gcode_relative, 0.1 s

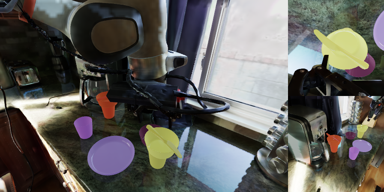R 493 -209 221, 16 -4 -99, -36 93 -10, 88. Camera 217 -400 493, 67 58 -47, 66 -75 2

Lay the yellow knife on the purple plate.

G91 G1 X4.3 Y0.7 Z-6.9 A-0.1 B1.4 C7.5 S88.2
